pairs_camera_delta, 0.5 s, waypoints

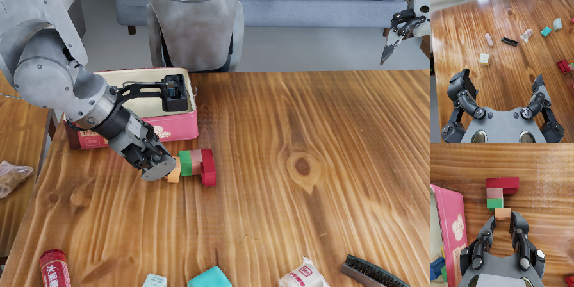R -85 35 737, 60 57 56, 12 63 -77, 31. L 314 -107 630, -18 95 -24, -97 -14 18, 121. Camera 524, 1 -78 -63

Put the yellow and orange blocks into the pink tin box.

R: position x=+5 y=-9 z=-7 rotation rx=-3.1 ry=-14.4 rz=+16.8 grip=-12
